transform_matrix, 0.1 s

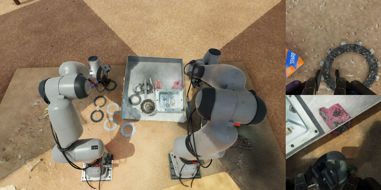R 489 -447 166, 0 0 -100, 79 -61 0, 65. L 603 309 12, 0 -1 -100, -20 -98 1, 31. Camera -93 -31 1139, 46 0 -89, -3 -100 -1
right matrix: 0.609 0.793 -0.001 0.489 0.793 -0.609 -0.001 -0.447 -0.001 0.000 -1.000 0.166; gripper: 0.065
left matrix: 0.980 -0.200 -0.003 0.603 -0.200 -0.980 -0.006 0.309 -0.002 0.007 -1.000 0.012; gripper: 0.031

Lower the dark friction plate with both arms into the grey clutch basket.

right matrix: 0.702 0.712 -0.003 0.532 0.712 -0.702 -0.001 -0.402 -0.003 -0.002 -1.000 0.166; gripper: 0.025
left matrix: 0.979 -0.202 -0.001 0.604 -0.202 -0.979 -0.004 0.310 0.000 0.004 -1.000 0.009; gripper: 0.032
